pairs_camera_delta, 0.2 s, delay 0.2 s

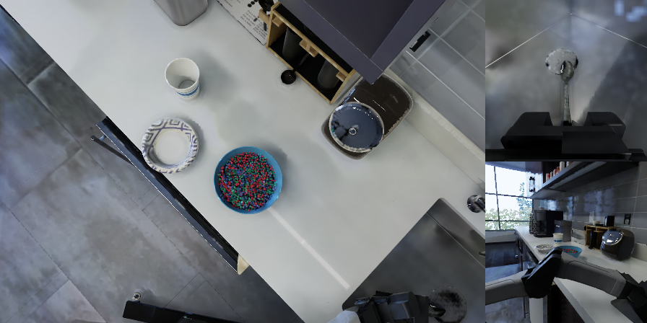R 420 414 1090, 68 25 69, -12 97 -23, 17. Camera 1178, 0 -19 -98

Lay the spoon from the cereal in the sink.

position x=-3 y=-1 z=+1 rotation rx=+0.0 ry=-0.6 rz=-0.2 grip=-17
